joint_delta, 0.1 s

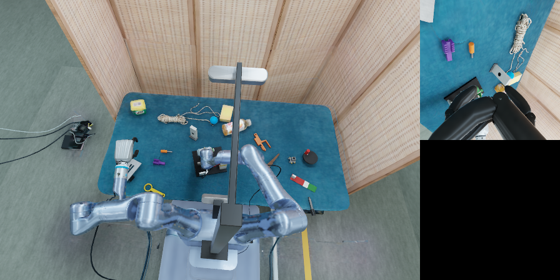R joints 109 -109 29 -55 -113 -55 82, 339 95 70, -55 35 -76, 83 22 -51, 32, tips -31 98 112, -52 123 135, -52 87 95, -55 85 65, -70 83 53. L joints 6 -75 -24 -90 92 77 13, 352 422 219, 53 -47 -70, 82 7 57, 38, tips 23 97 119, 45 124 139, 38 76 82, 48 74 63, 62 70 51. Camera -155 32 1297, 47 2 -88, 8 -100 2

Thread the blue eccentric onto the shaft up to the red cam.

R497504498492497499509469t500500500 L500500500500500500500506t500500500i500500500l500500500
